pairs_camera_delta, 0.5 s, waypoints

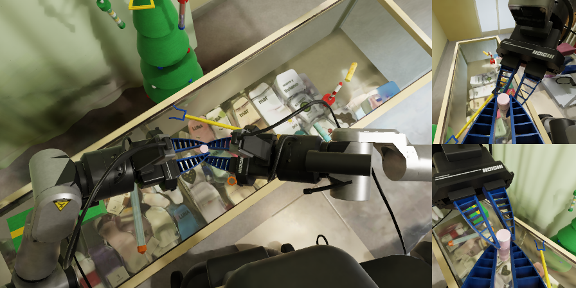R -20 19 662, -90 -5 44, 18 -95 25, 17. L -30 14 638, 87 -20 45, 33 91 -24, 17. Camera 910, 0 -25 -97

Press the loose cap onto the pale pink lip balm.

R: position x=+3 y=+1 z=+7 rotation rx=-0.6 ry=+1.3 rz=+0.1 grip=-17 | L: position x=-1 y=-3 z=-3 rotation rx=+0.3 ry=-0.1 rz=-0.1 grip=+28
